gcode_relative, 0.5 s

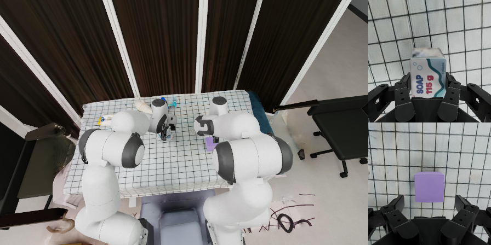R 464 -264 136, 0 -1 -100, -100 -3 0, 85. L 544 36 68, -1 0 -100, -99 15 1, 51. Camera -135 -48 1167, 57 -4 -82, -10 -99 -2

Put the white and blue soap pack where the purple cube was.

T1 G91 G1 X0.0 Y0.0 Z0.0 A0.0 B0.0 C0.0 S84.7
T2 G91 G1 X-6.2 Y70.0 Z2.6 A0.0 B0.0 C0.0 S10.9
